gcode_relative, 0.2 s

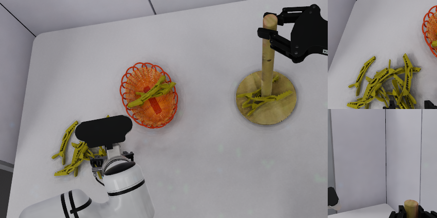R 467 -46 322, 39 91 -9, 92 -40 0, 22. L 325 302 52, 34 41 -85, 20 -91 -36, 57. Camera 144 -12 863, 33 22 -92, 2 -97 -22

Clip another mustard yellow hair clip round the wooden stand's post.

T1 G91 G1 X0.0 Y0.0 Z0.0 A0.0 B0.0 C0.0 S0.0
T2 G91 G1 X1.9 Y3.7 Z-8.9 A-0.1 B0.1 C0.0 S57.3
